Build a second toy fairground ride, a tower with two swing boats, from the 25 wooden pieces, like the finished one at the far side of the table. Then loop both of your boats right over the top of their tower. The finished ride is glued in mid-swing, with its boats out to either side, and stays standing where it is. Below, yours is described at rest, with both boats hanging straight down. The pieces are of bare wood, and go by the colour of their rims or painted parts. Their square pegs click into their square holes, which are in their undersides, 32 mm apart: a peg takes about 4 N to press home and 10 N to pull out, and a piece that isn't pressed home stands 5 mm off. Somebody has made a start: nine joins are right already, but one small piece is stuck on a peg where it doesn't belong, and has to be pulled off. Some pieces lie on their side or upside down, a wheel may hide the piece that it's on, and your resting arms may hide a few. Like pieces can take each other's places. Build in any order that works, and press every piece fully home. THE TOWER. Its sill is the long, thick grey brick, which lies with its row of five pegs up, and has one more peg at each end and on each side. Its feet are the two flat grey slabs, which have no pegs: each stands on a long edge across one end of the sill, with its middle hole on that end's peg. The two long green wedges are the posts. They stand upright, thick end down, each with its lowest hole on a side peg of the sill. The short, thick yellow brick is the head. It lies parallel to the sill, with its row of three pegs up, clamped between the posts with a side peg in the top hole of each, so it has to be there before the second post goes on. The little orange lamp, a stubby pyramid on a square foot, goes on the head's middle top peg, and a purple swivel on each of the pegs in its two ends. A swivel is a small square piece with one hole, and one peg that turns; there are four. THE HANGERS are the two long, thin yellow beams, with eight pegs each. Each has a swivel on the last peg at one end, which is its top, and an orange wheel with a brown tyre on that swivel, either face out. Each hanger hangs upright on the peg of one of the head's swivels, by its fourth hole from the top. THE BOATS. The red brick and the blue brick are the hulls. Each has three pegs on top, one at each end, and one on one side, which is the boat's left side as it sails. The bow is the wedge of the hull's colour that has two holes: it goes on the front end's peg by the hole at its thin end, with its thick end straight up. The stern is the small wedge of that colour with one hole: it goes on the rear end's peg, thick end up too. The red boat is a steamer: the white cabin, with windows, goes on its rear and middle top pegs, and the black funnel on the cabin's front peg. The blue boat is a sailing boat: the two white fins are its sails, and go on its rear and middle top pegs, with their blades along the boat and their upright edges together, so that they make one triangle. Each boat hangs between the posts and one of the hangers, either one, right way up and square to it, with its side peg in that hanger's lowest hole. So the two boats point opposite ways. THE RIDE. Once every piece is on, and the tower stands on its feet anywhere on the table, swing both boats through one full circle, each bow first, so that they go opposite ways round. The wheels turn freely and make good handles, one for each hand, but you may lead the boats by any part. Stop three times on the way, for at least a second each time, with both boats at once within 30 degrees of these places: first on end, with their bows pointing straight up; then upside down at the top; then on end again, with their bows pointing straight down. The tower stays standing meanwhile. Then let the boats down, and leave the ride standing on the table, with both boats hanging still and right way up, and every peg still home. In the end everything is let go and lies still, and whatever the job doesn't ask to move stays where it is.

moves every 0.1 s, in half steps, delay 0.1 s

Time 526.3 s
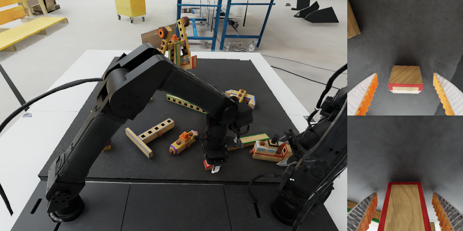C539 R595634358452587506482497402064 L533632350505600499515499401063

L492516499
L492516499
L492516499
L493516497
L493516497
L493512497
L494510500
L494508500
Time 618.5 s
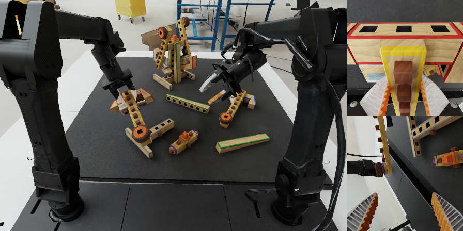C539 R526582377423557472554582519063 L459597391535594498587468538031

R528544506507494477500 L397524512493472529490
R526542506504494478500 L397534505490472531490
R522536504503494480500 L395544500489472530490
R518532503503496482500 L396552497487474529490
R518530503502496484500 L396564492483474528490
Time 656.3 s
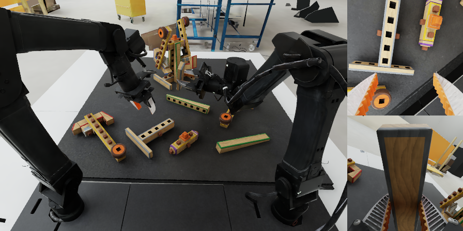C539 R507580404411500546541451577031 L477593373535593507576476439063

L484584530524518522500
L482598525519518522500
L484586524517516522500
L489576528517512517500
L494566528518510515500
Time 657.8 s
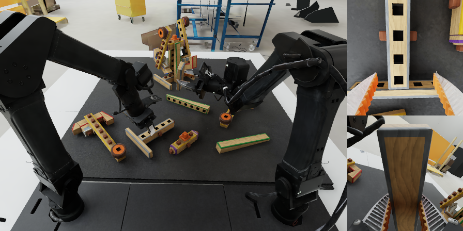C539 R507580404411500546541451577031 L475617375526596512567491427063

L488526510507502509500
L488526508507502509500
L488526508507500509500
L486526508506500511500
L487526506505500510500
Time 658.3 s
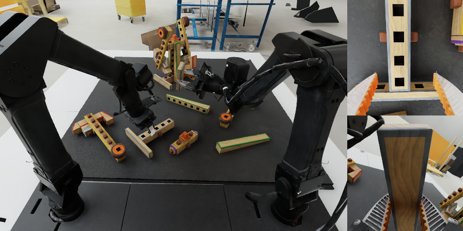C539 R507580404411500546541451577031 L476618376526596513567492426063

L487526506505500510500
L487526506505500510500
L487526506505500510500
L487526506505500510500
L487526506505500510500
L488522504505500508500
L492512505504500506500
L498504506
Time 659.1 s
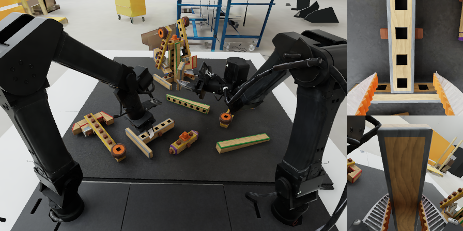C539 R507580404411500546541451577031 L474621376522597513567495426063

L500500506
L500500504
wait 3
L503516508503498499500
L506532511505498498500
L506530507
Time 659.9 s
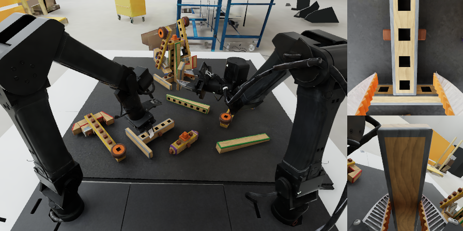C539 R507580404411500546541451577031 L474622377522597515567496426063

L506530507
L508522512
L508526512
L506524507
L505520504
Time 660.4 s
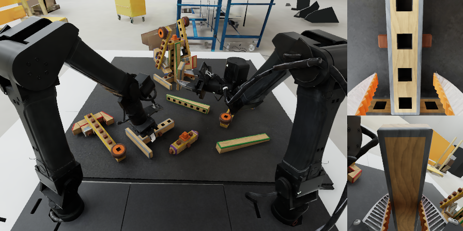C539 R507580404411500546541451577031 L475628378522596516566497425063

L504516506
L504518506
L503518503
L502514501
L502512501
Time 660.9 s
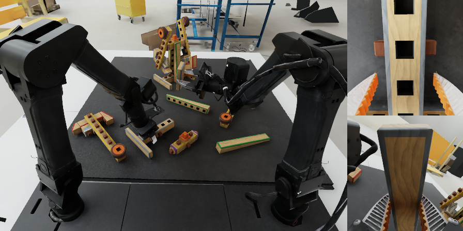C539 R507580404411500546541451577031 L476631379522596516566497425063

L502508501
L500506500
L499504497
hold
L499504497
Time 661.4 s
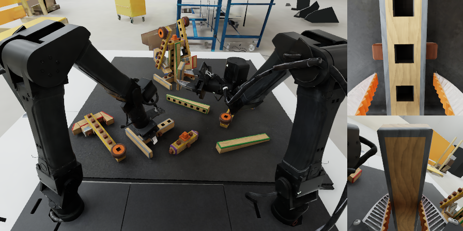C539 R507580404411500546541451577031 L477632379522596517566498425063

L497504497
L497502497
L497504497
L497504497
L497502497
L497504497
L497504497
L497504497
L497502497
L497502497
L497504497
L497504497
L497502497
L499502497
hold
L499502497
L497502497
L499502497
L499502497
hold
R501502498484502502490 L499502497498496499460
R501506498468502505490 L499502497498496499460
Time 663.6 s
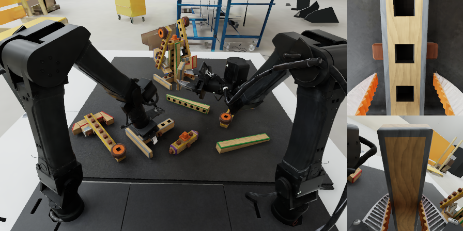C539 R507580404411500546541452578031 L477632379522596517567497426054

R500508494453504505490 L499502497498498499475
R500516494445504504490 L499502497498498499489
R501522492438506504490 L499502497498498499489
R501526492437508503490 L499502497498498499489
R500526489434508505490
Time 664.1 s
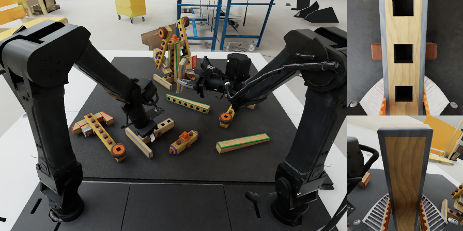C539 R508579402412507546543472586031 L477632379522596517567497426031

R501522487436508505490
R501520485437510503490
R501518485437510503490
R502514484438512504490
R503512482439512502490
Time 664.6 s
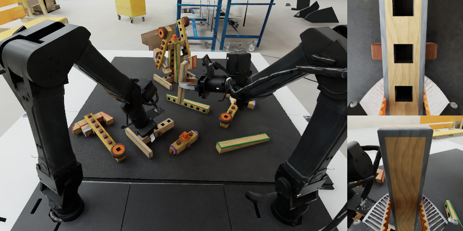C539 R509582399413521545547505588031 L477632379522596517567497426031

R502510477439514502490 L498478499
R503508475439514502490 L499454502499502502490
R506506474444514502490 L504424506501510498490
R505508476446512501490 L507396509502518494490
R503506480455510500490 L511388515505522491490
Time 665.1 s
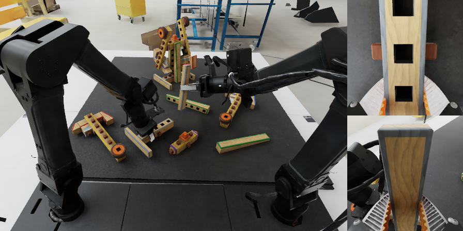C539 R510584394416533542553534578031 L476630378521597515567497426031

R505506476453512499490 L520390521511534483490
R508504469451514500490 L521402519510544478490
R510500463446514501490 L521412519511552476490
R509500459446516501490 L526412523515556472490
R511502455443516497490 L529412526520558469490
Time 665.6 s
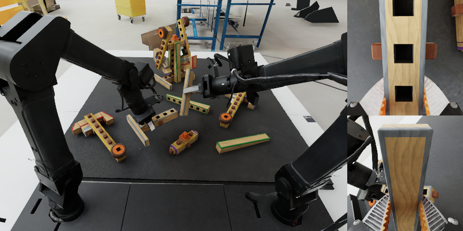C539 R513585388419544538558555561031 L478618382530595513553495415031

R512504451443518497490 L529414526524560466490
R515504450441518497490 L529420526527560468490
R516506448441520497490 L530424527530560467490
R499516459444518496490 L530434527531560465490
R484524468448518495490 L529442530533558464490
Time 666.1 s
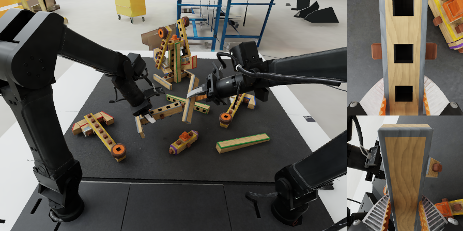C539 R516586380422555531563570534031 L480612386546588510525498403031

R483520483463512496490 L526456532535556464490
R491514495476510495490 L526466533536556462490
R497510503484506496490 L525474540541556460490
R496506505489504496490 L523476541544554459490
R494504504491500496490 L523470535539542466490
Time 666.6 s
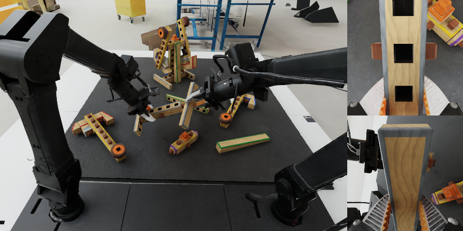C539 R514588376424560527565574519031 L481613388560580504498507400031

R494504504493500497490 L523468530538536468490
R494506504493500497490 L520468525537534469490
R494508504493500497490 L515478523535532471490
R494508504493500495490 L511482517527526474490
R494508504495498496490 L516478508527526474490
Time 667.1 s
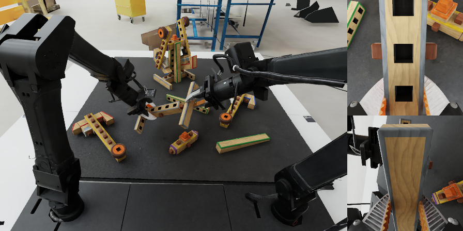C539 R514587376424560527565574518031 L482614392569572505483524404031

R494508504495498496490 L525472503528526472490
R494506504495498496490 L528468500530526471490
R494506504495498496490 L523470502525520475490
R494506504495498496490 L518470505519516479490
R494506504495498496490 L514470508513512483490
